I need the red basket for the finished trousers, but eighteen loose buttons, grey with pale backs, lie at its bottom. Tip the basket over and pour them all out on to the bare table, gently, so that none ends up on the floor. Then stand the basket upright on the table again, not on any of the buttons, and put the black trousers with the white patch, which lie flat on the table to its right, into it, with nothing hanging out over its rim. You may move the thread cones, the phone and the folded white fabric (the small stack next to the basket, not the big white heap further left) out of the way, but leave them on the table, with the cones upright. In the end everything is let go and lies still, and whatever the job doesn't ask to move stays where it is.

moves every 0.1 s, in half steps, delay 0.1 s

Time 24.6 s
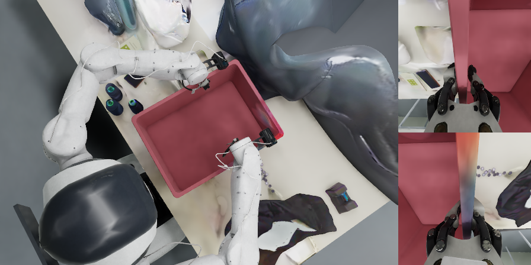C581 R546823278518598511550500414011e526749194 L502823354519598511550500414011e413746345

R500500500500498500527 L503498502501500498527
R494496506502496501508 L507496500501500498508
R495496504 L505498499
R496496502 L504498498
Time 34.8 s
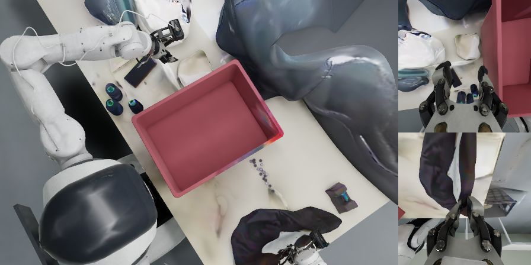C581 R589830180500600499555499416009e526738145 L471789374549585521538501407059e364723341

R511468509506502494492
R505494499
R505494499
R507494500
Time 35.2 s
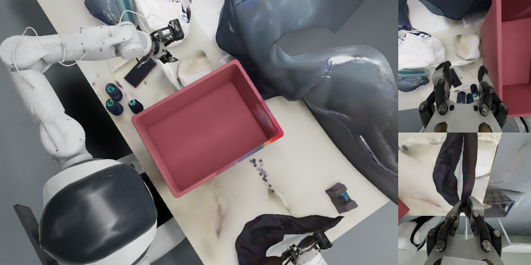C581 R589823181502600501555500417009e524736142 L471789374549585521538501407059e364723341

R507494500
R507494500
R505494499
R504496500
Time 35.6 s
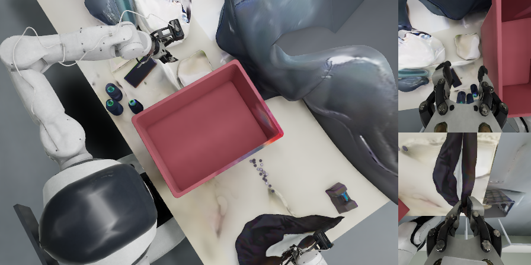C581 R590823181502600501555500416009e524736142 L471789374549585521538501407059e364723341

hold
hold
hold
hold
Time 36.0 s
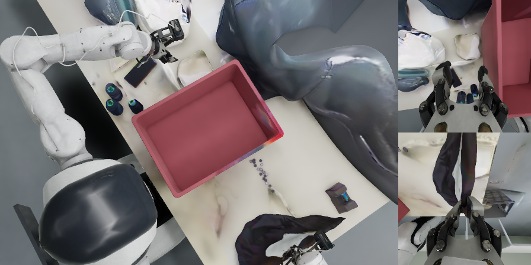C581 R590823181502600501554500416009e524736141 L471789374549585521538501407059e364723341

R499452509505498496492
R498404515507496492492
R502380520510496487492
R501380522512494484492
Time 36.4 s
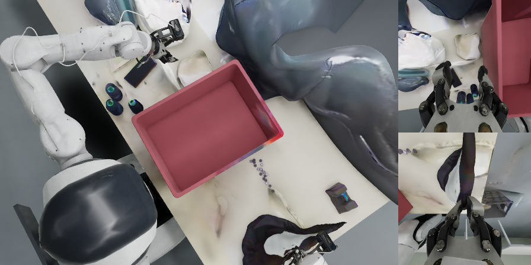C581 R590811182505600504556500417009e522733137 L471789374549585521538501407059e364723341

R498380522512494484492
R498378522511496486492
R498378522511494486492
R500378523512494484492
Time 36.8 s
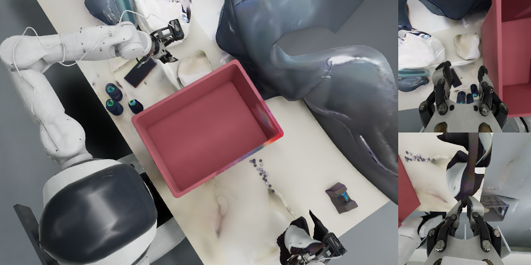C581 R589787187515598512558501419009e518728131 L471789374549585521538501407059e364723341

R497382528512494484492
R491384534512494484492
R485386545512492484492
R481388551512490484492
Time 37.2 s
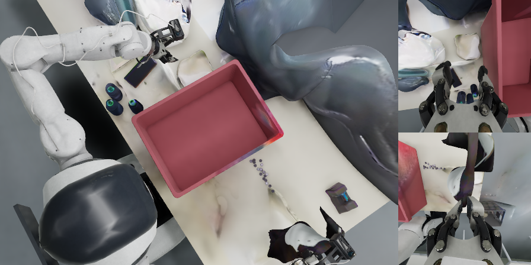C581 R588764192525595520561501421009e517723129 L471789374549585521538501407059e364723341

R473398561511488486492
R470404566513488487492
R463414573513486487492
R459418580511486486492
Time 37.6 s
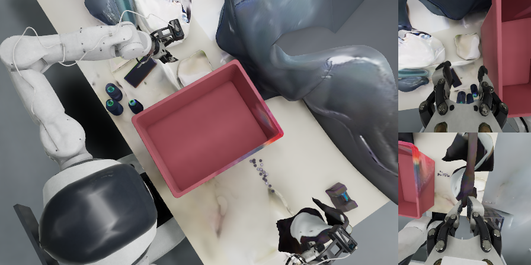C581 R583744205531590530567502426009e516717131 L471789374549585521538501407059e364723341

R455424587511484486492
R451430590513482487492
R453446575511486490492e500464516
R457460560507488492492e495464513
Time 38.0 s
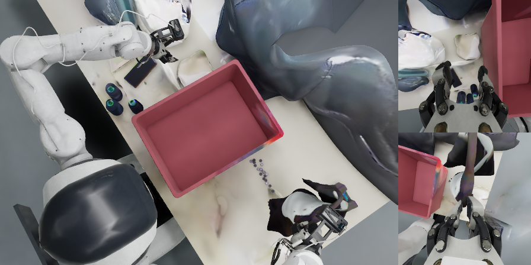C581 R575731220535585540574502433009e518712134 L471789374549585521538501407059e364723341

R462466552504490493492
R474478536503492495492
R469482537503492495492
R459480545505490496492
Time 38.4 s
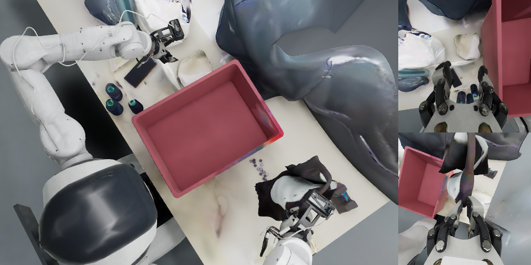C581 R566724232535582546579501438009e518706137 L471789374549585521538501407059e364723341

R449476554505488496492
R467482536505492496492e493472508
R464486537503492495492e491472507
R456488539502492497492
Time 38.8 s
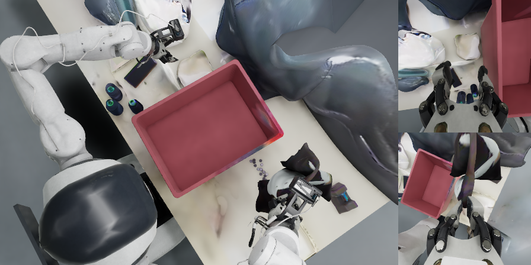C581 R558721240533579551583502444009e517703140 L471789374549585521538501407059e364723341

R444490551502488497492
R463492534502490497492
R460494532501490498492
R451496539503490499492
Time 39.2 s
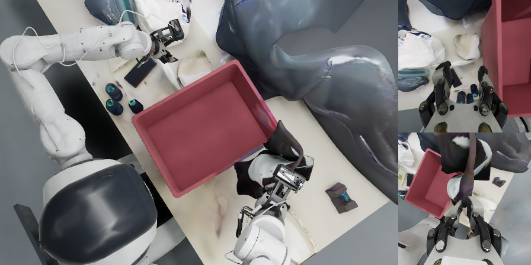C581 R550720247531578554586501449009e517700142 L471789374549585521538501407059e364723341

R442498547501488498492
R460500532501492498492e495480513
R460500532501492498492e495480513
R452498537501492498492
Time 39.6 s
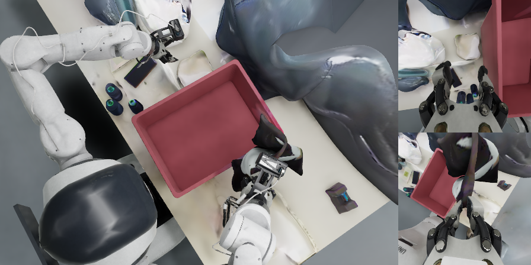C581 R540719256528578557589501455009e518697146 L471789374549585521538501407059e364723341

R440500546501488498492
R460498532502490497492
R461500530503492499492
R449500539503492499492
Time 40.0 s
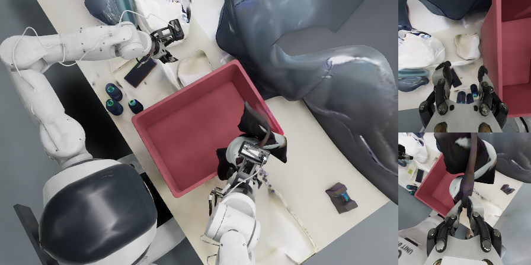C581 R530719263525577559592501460009e518694151 L471789374549585521538501407059e364723341

R437500546501488498492
R460500532501490498492
R463506531500492500492
R451512539500492500492
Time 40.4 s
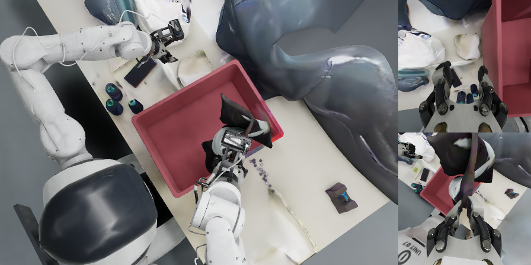C581 R521719270522576561594500466009e518691156 L471789374549585521538501407059e364723341

R441512544500488500492
R461508530500492500492
R465520528499494502492e510508534
R459532534497492501492e512510542
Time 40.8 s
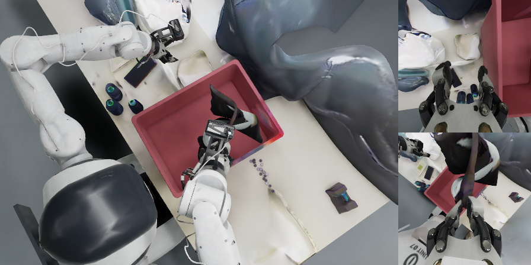C581 R511721277518577562596500471009e518689164 L471789374549585521538501407059e364723341

R449542539495490501492
R466528526497494501492
R476536521497496501492
R476550521495496501492
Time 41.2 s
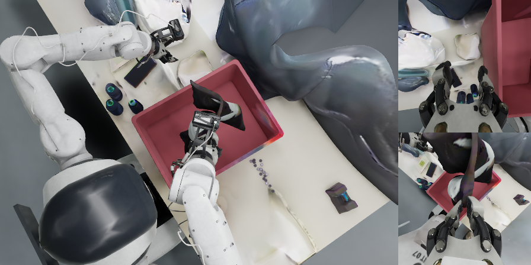C581 R503728283515578560597500476009e520690171 L471789374549585521538501407059e364723341

R471568522489494503492
R482548515493496503492
R489550510493500503492
R492562509492500502492
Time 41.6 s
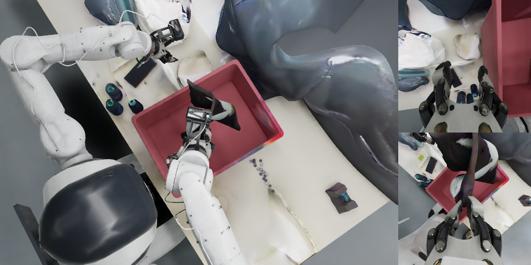C581 R499738287512581557598501478009e521692178 L471789374549585521538501407059e364723341

R489578507487498502492
R495552504492500502492
R498552503492500502492
R499564506492500502492
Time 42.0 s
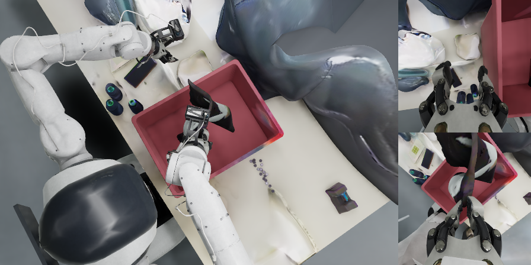C581 R497749288511585552598501479009e522695183 L471789374549585521538501407059e364723341

R496580502489502503492
R499554502492502502492
R498552503492500502492
R499562506492500502492
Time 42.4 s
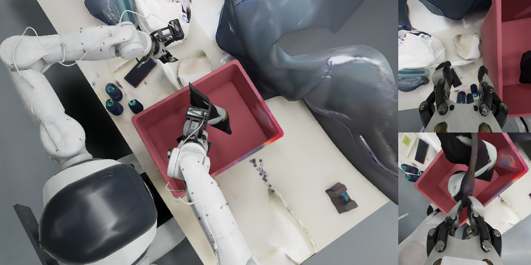C581 R496762289510588546598500478009e523699189 L471789374549585521538501407059e364723341

R496578502489500503492
R497554501492502502492
R503554502492502502492
R506564506492502502492
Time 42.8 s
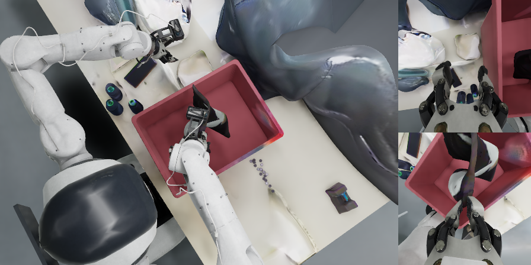C581 R496774289509591540597500478009e523703194 L471789374549585521538501407059e364723341

R505578503488502504492
R502554504492500502492
R510552506495500501492
R516562508492502502492
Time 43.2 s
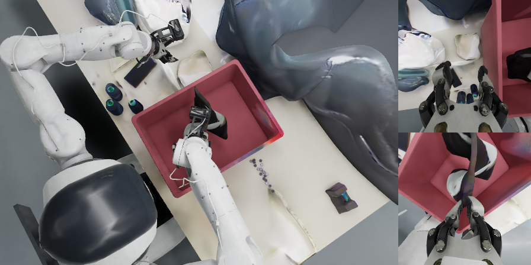C581 R497786290508593535597500477009e523708199 L471789374549585521538501407059e364723341

R520576505489504503492
R512552503493502503492e502536515
R517552503493502503492e503538514
R527558509493502503492
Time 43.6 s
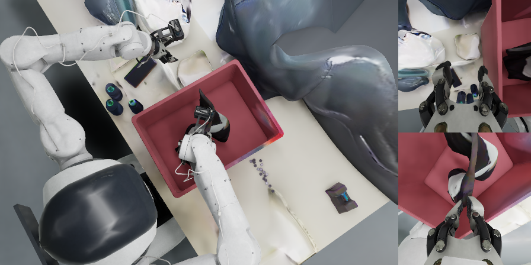C581 R500798292507595530597500475009e523715203 L471789374549585521538501407059e364723341

R534568509492502502492
R522550502495502501492
R526548504495502501492
R536554510495502501492
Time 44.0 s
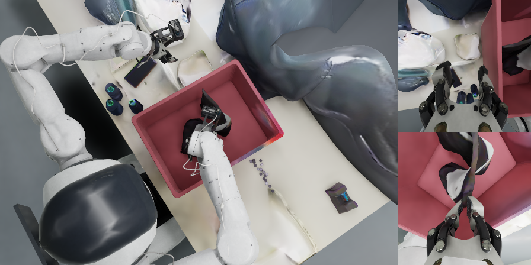C581 R506808294507596527597500474009e523721206 L471789374549585521538501407059e364723341

R546564509493504500492
R530546504495504501492
R528544503495504501492e497538510
R531548507e496542511
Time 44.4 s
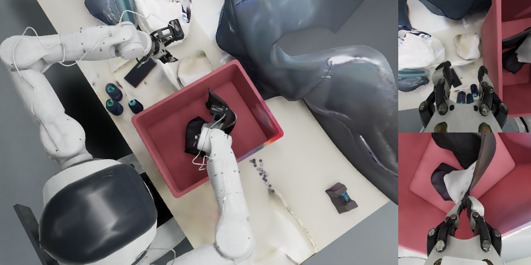C581 R514817296507597524596500472009e522726209 L471789374549585521538501407059e364723341

R527550505495502504492
R521542501495502504492
R517534499
R514530499
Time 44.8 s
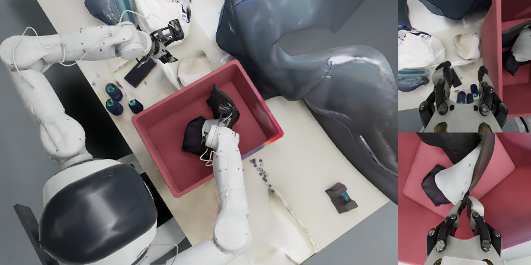C581 R520824298506597522596501471009e521732211 L471789374549585520538501407059e364723341

R512526500496502500492
R508522498
R505518499
R507518497
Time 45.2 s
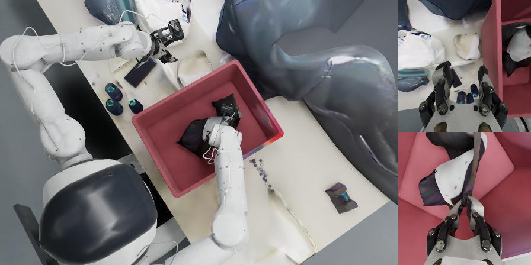C581 R523827299507597521595500470009e519734213 L471789374549585520538501407059e364723341

R507518497
R505520496496500502492
R502516497
R498510496
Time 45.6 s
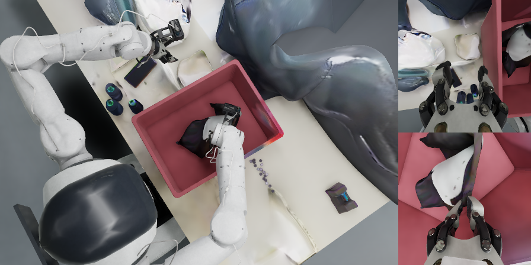C581 R525830300506598521595500470009e519736214 L471789374549585520538501407059e364723341

R496506495
R496506495
R496506495
R496506495
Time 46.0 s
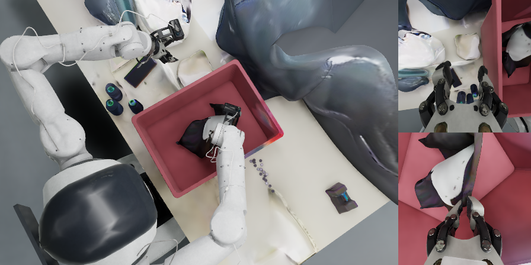C581 R525830300506598520595500470009e518736215 L471789374549585520538501407059e364723341

R496506495
R497504498
hold
hold
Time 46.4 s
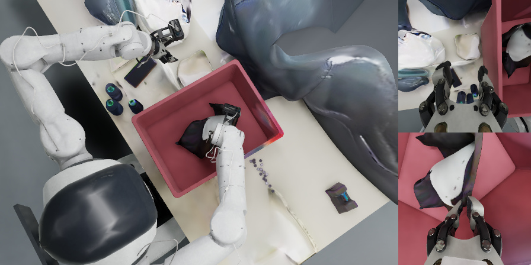C581 R524830299506598520595500470009e518737215 L471789374549585520538501407059e364723341

hold
hold
R500500500500500500540
R500500500500500500540
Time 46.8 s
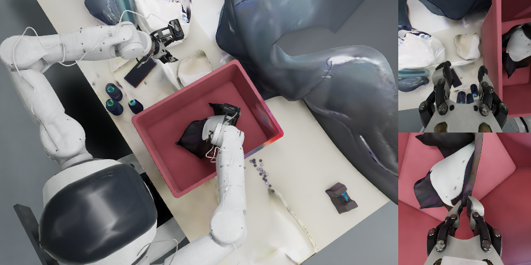C581 R524831299506598520595500470013e518737215 L471789374549585520538501407059e364723341

R500500500500500500540
R501500498500500500523
R501500498500500500510
hold
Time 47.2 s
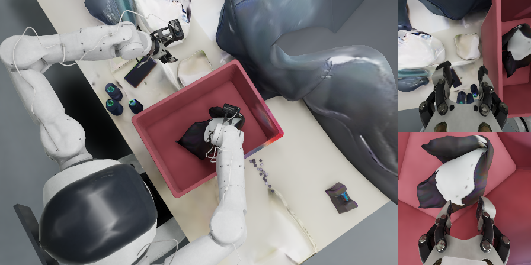C581 R524831299506598520595500470058e518737215 L471789374549585520538501407059e364723341

hold
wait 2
R501476498503502499500
R499452497505504499500
R501418498509506496505
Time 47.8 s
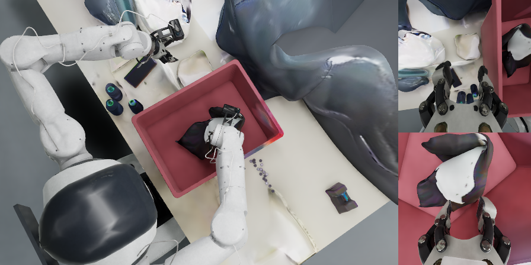C581 R524828298506598520595500469059e519735213 L471789374549585520538501407059e364723341

R499398497512508496505
R501388494512508496506
R503388490512508496500e524458449
R511396474513510494505e526468434
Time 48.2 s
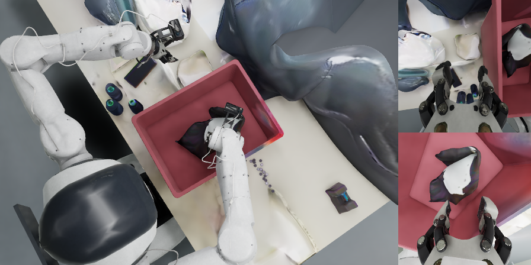C581 R524809296510596526593500463065e524725204 L471789374549585520538501407059e364723341

R515404463516512493500
R526420441516514493500
R535432430516514493500
R534454427511514493500
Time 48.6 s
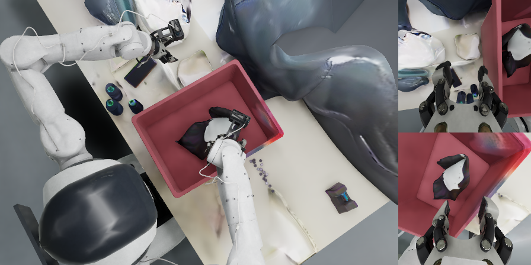C581 R528792286518592534589500454069e529719189 L471789374549585520538501407059e364723341

R531466437510512494500
R527474444510510494500
R529474447509512493500
R524478452508510495500
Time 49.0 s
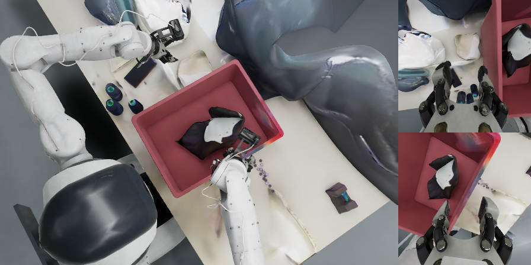C581 R535786273525589538584500446069e531717172 L471789374549585520538501407059e364723341

R521482461507506497500e497510447
R517486468505506496500
R510488476504506498500
R510490480503504499500
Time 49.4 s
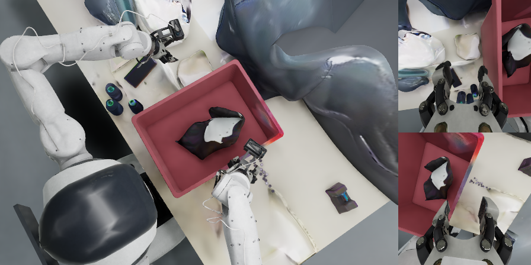C581 R539783265529587540582500442069e530718162 L471789374549585520538501407059e364723341

R512490484504504498500
R508490486
R507492488503502499500
R509492489
